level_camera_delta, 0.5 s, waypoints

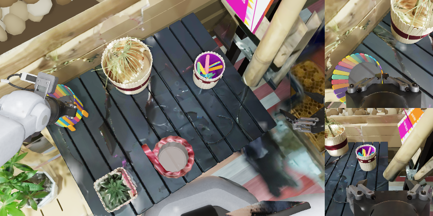R 363 835 259, -47 60 65, 82 3 57, 90. L -267 921 270, 10 94 33, 95 0 -30, 3. Camera 1036, 0 96 28, 100 0 0

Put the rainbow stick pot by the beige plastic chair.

L496512500500500501497
